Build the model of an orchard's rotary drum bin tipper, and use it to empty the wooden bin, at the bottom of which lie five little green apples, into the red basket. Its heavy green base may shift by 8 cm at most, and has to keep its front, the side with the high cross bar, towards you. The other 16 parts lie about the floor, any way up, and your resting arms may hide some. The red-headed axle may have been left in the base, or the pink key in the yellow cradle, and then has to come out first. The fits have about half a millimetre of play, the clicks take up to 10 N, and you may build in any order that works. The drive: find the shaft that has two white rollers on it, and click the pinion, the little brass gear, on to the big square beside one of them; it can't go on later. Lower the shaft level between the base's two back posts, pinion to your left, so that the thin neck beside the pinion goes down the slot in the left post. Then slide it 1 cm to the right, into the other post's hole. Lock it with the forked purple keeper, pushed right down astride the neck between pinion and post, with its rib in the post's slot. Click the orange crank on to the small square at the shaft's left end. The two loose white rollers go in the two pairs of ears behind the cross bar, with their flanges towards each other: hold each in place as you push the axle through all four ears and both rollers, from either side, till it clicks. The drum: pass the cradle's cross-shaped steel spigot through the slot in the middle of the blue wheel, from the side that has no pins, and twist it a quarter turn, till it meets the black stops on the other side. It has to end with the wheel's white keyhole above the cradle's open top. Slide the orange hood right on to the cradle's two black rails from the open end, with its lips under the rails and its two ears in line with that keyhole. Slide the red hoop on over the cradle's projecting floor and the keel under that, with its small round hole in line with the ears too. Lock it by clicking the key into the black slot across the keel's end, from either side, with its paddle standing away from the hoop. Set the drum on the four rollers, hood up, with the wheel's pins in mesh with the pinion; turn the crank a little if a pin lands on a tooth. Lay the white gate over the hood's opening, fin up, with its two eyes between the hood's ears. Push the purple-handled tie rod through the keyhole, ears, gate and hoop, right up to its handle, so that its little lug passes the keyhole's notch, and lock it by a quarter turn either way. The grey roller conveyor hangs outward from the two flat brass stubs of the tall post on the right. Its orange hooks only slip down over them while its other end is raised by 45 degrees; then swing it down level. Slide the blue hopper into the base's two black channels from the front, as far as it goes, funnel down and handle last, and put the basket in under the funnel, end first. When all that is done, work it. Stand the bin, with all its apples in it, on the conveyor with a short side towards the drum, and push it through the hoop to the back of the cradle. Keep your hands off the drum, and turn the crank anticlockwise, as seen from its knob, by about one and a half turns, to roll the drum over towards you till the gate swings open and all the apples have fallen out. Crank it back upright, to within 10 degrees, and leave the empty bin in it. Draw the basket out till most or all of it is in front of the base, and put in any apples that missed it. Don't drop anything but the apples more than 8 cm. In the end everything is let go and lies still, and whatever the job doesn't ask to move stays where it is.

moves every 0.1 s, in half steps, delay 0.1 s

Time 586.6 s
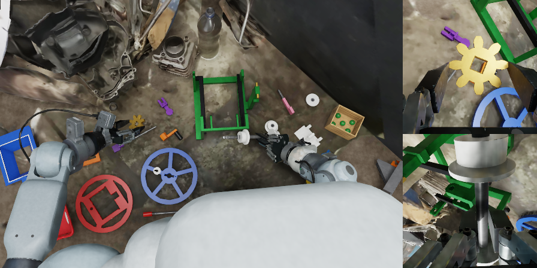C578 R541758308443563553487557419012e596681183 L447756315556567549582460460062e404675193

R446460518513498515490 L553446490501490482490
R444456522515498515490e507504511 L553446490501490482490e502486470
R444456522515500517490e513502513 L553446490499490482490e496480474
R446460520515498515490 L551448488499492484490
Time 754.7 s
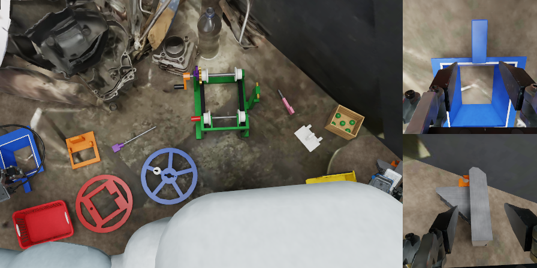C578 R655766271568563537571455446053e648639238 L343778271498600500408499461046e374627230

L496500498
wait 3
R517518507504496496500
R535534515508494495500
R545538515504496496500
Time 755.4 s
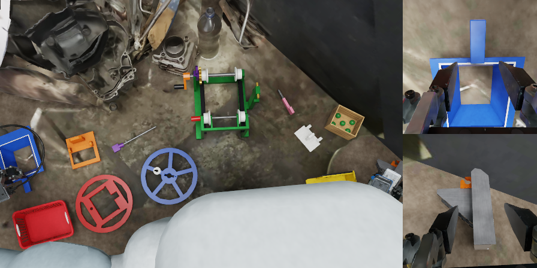C578 R657768273568562539572455447053e647641238 L343778271498600500408498461046e375627230

R543530515
R535520517e495514484
R525516518e495514482
R521514510
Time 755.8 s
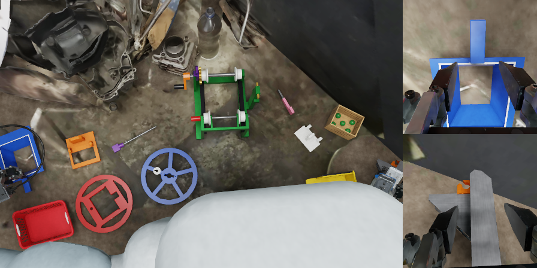C578 R664774276568561541572455447053e646645236 L343778271498600500408498461046e375627230

R517512507
R514510507
R514508507
R508506507
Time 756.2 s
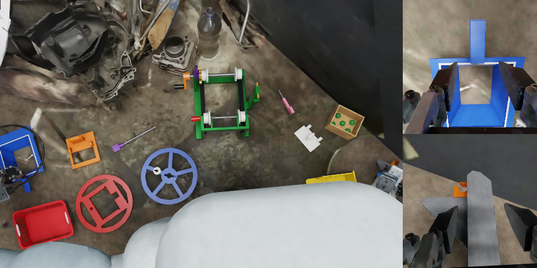C578 R667777277568561541572455447053e646646235 L343778271498600500408498461046e375627230

R507506509e497510486
R507508511e497510482
R510506503
R506502500502500498460
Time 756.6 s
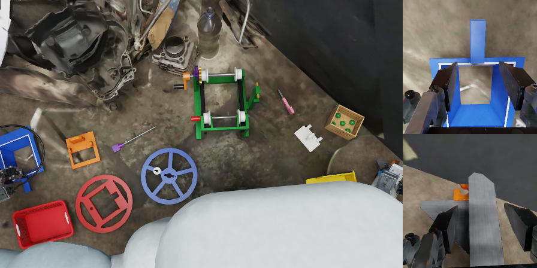C578 R668778279568561541572455447053e645648233 L343778271498600500408498461046e375627230

R502500500502500498460
R500502500500500500460
R500500500500500500472
R502500500500500500472
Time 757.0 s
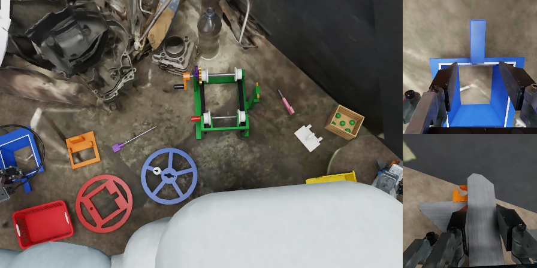C578 R669778279569560541571455447029e645648233 L343778271498600500408498461046e375627230

R502500500500500500472
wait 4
R498470502
R494440502500498500490
R477434508499484490490
R455448513497472482490
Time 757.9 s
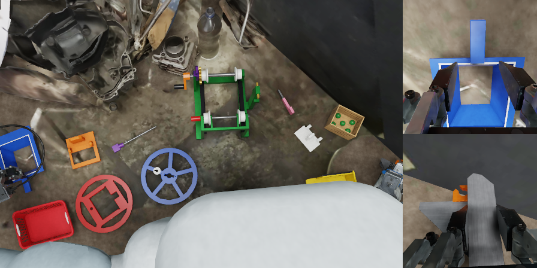C578 R669770280569558543572453449029e647643233 L343778271498600500408498461046e375627230

R443464508496470480490
R445464510498472478490e495514484
R447464514498472478490e495514482
R447466512498472480490
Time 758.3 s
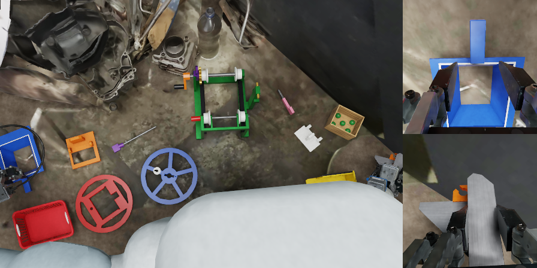C578 R658762283566548557573440466029e647644232 L343778271498600500408498461046e375627230

R449464514498472478490
R447466514498470478490
R445470516498470480490
R447470516498472478490e498506476
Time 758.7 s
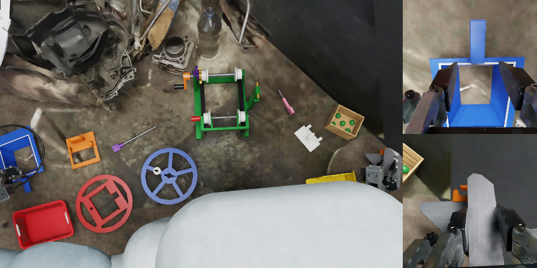C578 R648755286560539569568429481029e646646231 L343778271498600500408498461046e375627230

R444470518498470478490e497506462
R449470516498472478490
R450472518498472478490
R446472522498472478490
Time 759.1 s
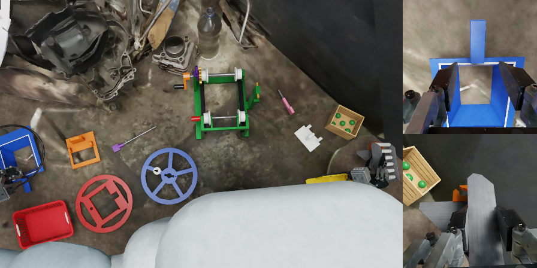C578 R636749290547531582556417499029e646647225 L343778271498600500408498461046e375627230

R446474520498472478490
R444474520500470478490e502494480
R446474522500470478490e502492478
R450476522498472478490
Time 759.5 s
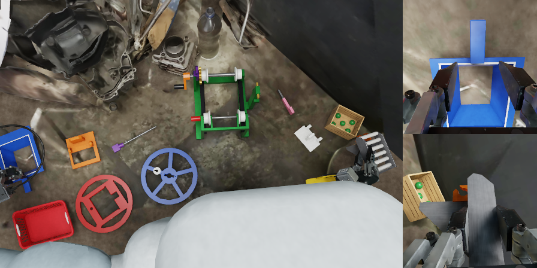C578 R624744295533526591540409511029e646647224 L343778271498600500408498461046e375627230

R448476524498470478490
R446476526500470478490
R446478526500470478490e504486496
R446478526500470478490e506484494
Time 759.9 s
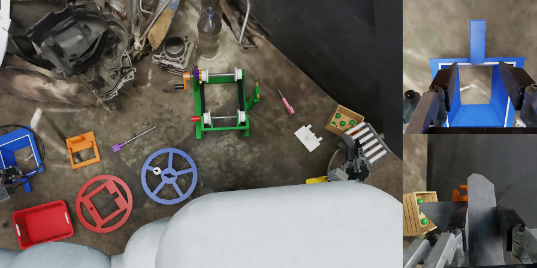C578 R612740299516524596521404520029e647644224 L343778271498600500408498461046e375627230

R452480524500472476490
R448480526500470478490
R446480530500470478490
R448480530500470478490
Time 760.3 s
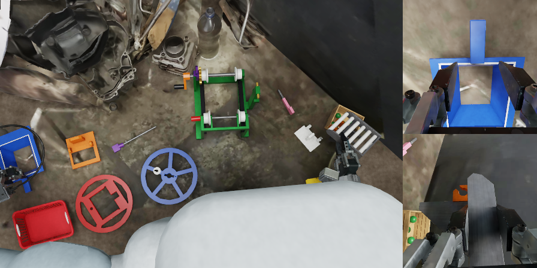C578 R601737303498524597499403524029e648640226 L343778271498600500408498461046e375627230

R448480528500470478490
R448482528500470478490
R448482528500470480490
R450482528500470480490
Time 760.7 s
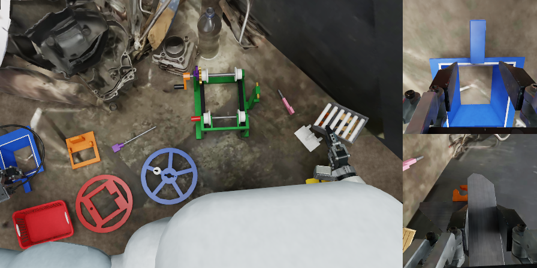C578 R591736308481528594477406523029e650635230 L343778271498600500408498461046e375627230

R452484528500470478490
R452484530500470478490e505474508
R452484530502470478490e504474506
R454484529502470480490
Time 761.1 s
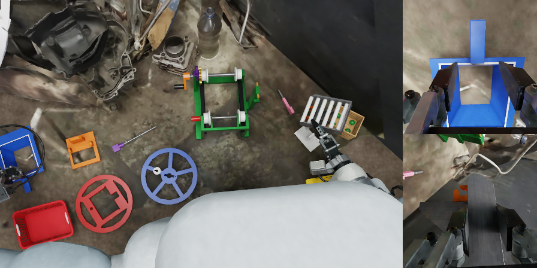C578 R581734313465535587457412518029e651630234 L343778271498600500408498461046e375627230

R454488529500470480490
R454486529500470478490
R454486529500470478490
R456484531502470480490
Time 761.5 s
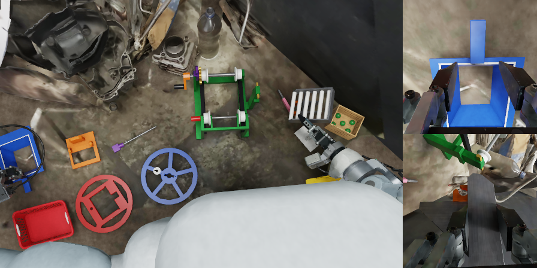C578 R572735316453544577439421508029e651626236 L343778271498600500408498461046e375627230

R455486533501474484490
R453488535501478486490
R443490540502488494490
R435490543
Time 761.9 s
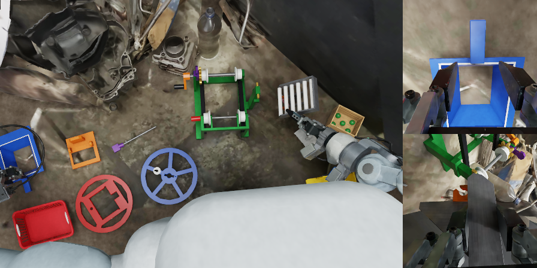C578 R563735322447551568429429497029e651626237 L343778271498600500408498461046e375627230

R454490527
R464492527
R466500529
R462498531
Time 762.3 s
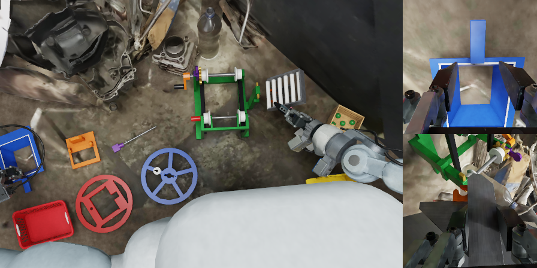C578 R555735327446551567430429497029e649634239 L343778271498600500408498461046e375627230

R478496522
R486498521
R486502521
R486502521
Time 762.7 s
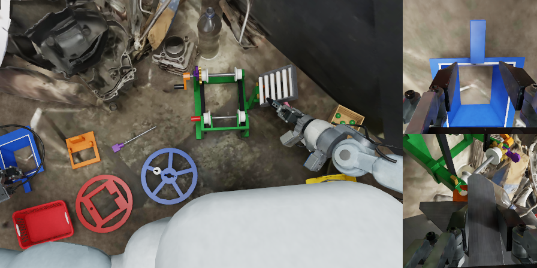C578 R550737331446550567430429497029e648639240 L343778271498600500408498461046e375627230

R489498519
R491498517
R491498517
R489500517
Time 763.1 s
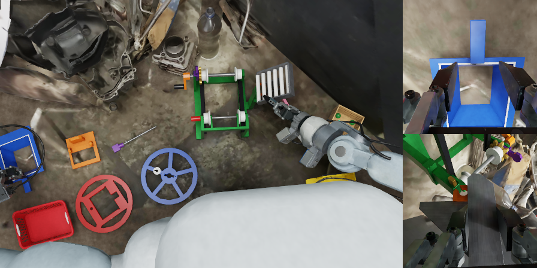C578 R549738333446550567430429497029e647643241 L343778271498600500408498461046e375627230

R491498515
R495494510
R497492508
R498492506
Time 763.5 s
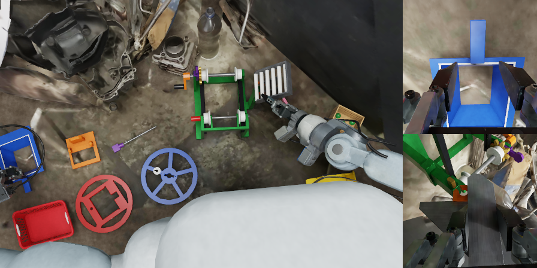C578 R548739334446550567430429497029e646645241 L343778271498600500408498461046e375627230

R498492506
R498492506
R498492506
R498490506
R498492506
R498494502e498506494
R496496502
hold
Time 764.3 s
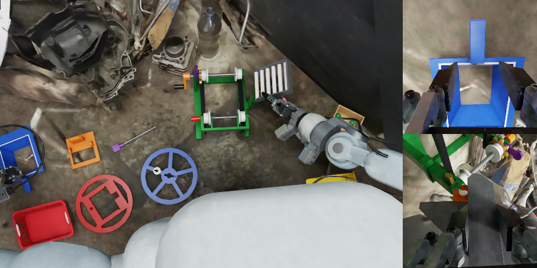C578 R548738336446550568430429496029e646645241 L343778271498600500408498461046e375627230

R496500498
hold
hold
R498498498500494498490
R496498500498490494490
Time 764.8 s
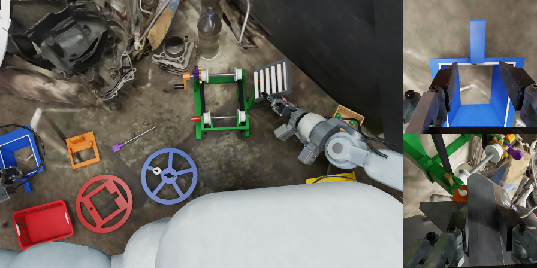C578 R547738335445550567430429495029e646645241 L343778271498600500408498461046e375627230

R500504504500494496490
R502508506
R500510502
R500508500
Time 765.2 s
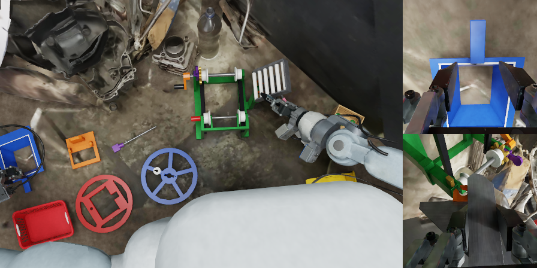C578 R547739335444551565429430493029e646645241 L343778271498600500408498461046e375627230

R498506500
R500506500
R500506500
R500508500
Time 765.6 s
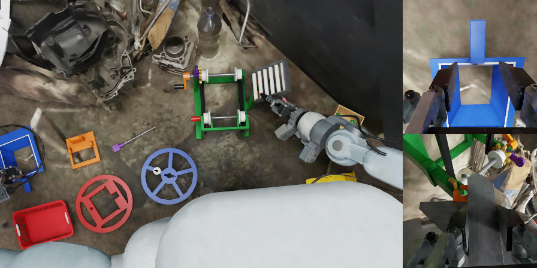C578 R547741336444551565429430493029e645646241 L343778271498600500408498461046e375627230

R498508498
R500508498
R500506498
R500508500
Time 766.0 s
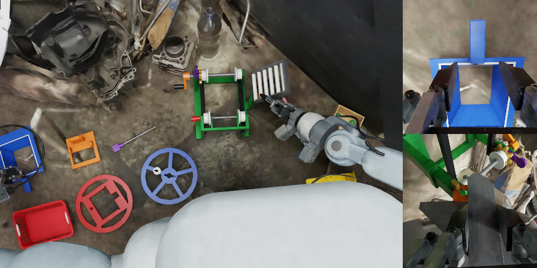C578 R547742336444551565429430493029e645647241 L343778271498600500408498461046e375627230

R500508500
R500510498
R500514498
R500512500
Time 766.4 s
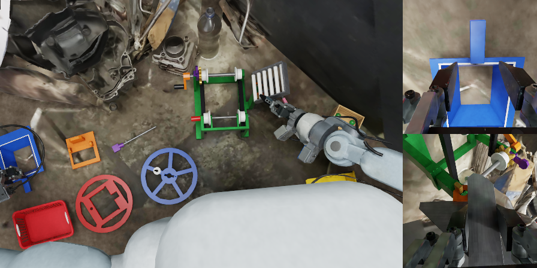C578 R547744336444551565429430493029e644648241 L343778271498600500408498461046e375627230

R500508500
R500506500
R498508498
R498508498
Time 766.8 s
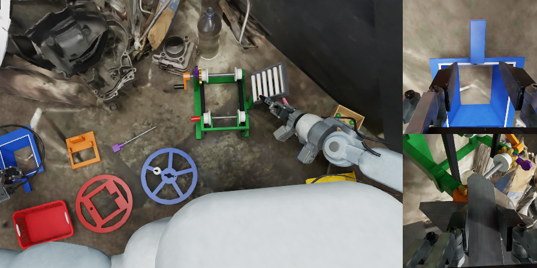C578 R547745336444551565429430493029e644649241 L343778271498600500408498461046e375627230

R500504500
hold
R500500500
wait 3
R504502500499500514490
R508502501498500528490
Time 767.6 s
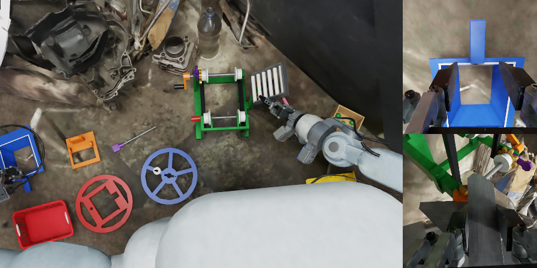C578 R547746336443550565430429493029e643650241 L343778271498600500408498461046e375627230

R512504501500500532490
R510506501500500530490
R510506501500500530490
R510506501498500532490
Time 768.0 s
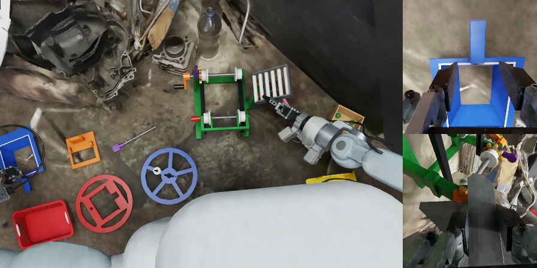C578 R549746336433536565447415493029e642653240 L343778271498600500408498461046e375627230

R510506501498500532490
R510508501500500532490
R510508501500500532490
R510508501498500532490
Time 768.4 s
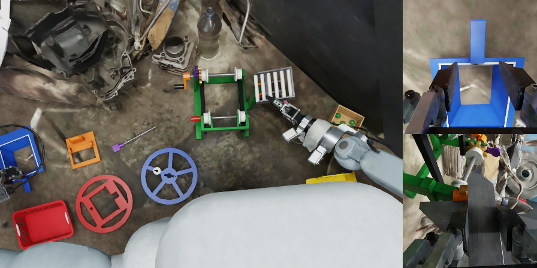C578 R551748336426521564469405494029e638661240 L343778271498600500408498461046e375627230

R510508501498500532490
R508510501500500532490
R508510501500500528490
R506508500498500524490
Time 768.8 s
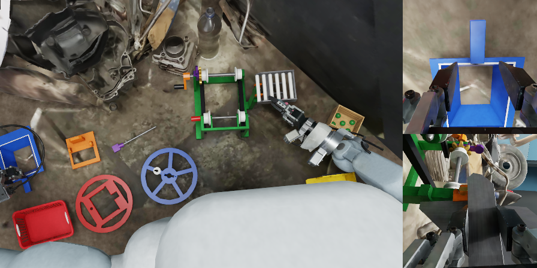C578 R553749336423504564491400495029e631670241 L343778271498600500408498461046e375627230

R504504502499500512490
hold
hold
hold
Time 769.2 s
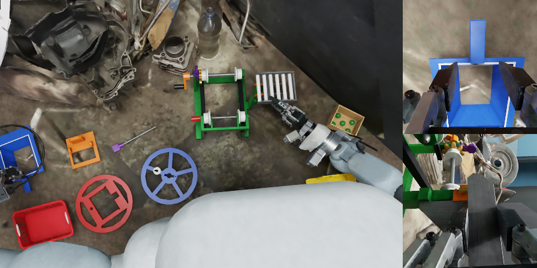C578 R553749336423498564499400496029e627674242 L343778271498600500408498461046e375627230

hold
R500500500500500500516
R500500500500500500516
R500500500500500500513
hold
L500522498
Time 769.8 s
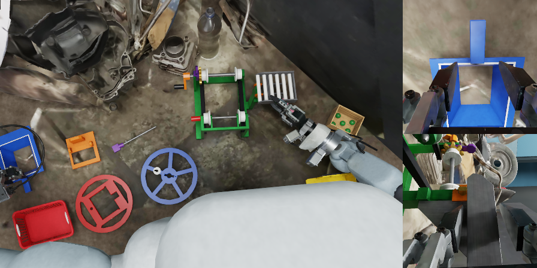C578 R553749336423498564499400495042e627674242 L343778271498600500408498461046e375628231

L498540496
L499540492
L492530493
L494526498
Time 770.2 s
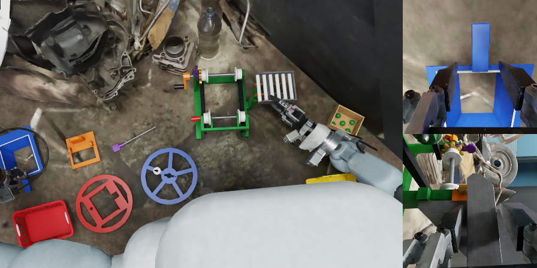C578 R553749336423498564499400495042e627674242 L343784271498600500408499461046e376632234

L496522498
L496518496
L496516498
L498510500
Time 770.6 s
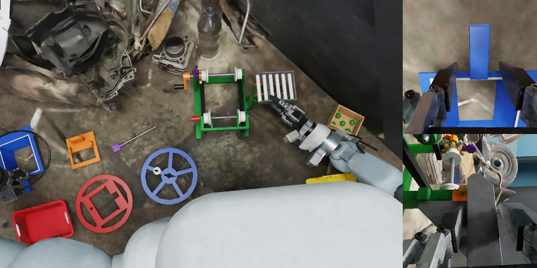C578 R553749336423498564499400495042e627674242 L343789271498600500408498461046e377636237

L498510500
L498512498
L500512498
L498506498500500498460
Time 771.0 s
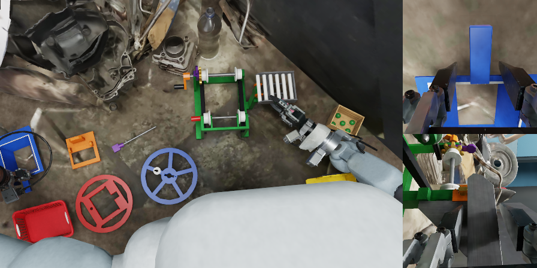C578 R553749336423498564499400496042e627674242 L343791271498600500408498461046e378638238

L498502500500500498460
L496500498500500500466
L500502496500500500482
L500502496500500500482
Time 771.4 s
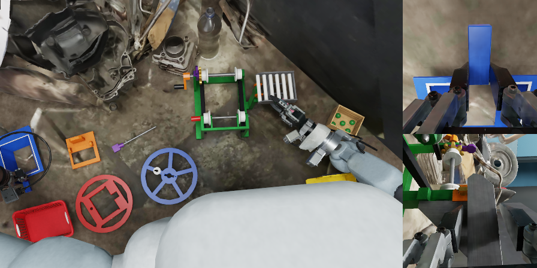C578 R553749336423498564499400496042e627674242 L342791271499600500408499461020e378639238

L500500496500500500481
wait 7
R517502487
R532502472
R539500465
R531496466
